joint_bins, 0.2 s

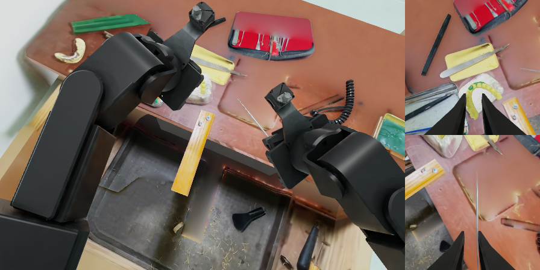R joints -29 15 39 -84 -29 0 67, 491 -54 33, 41 31 -85, 59 -81 -1, 17. L joints 43 -10 -28 58 25 -27 -62, 600 90 60, 40 -34 -85, -70 -72 -5, 20. Camera 357 66 525, 28 -1 -96, 0 -100 1

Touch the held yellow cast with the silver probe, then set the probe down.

130 135 123 104 124 122 147 45 132 128 133 141 137 131 106 51
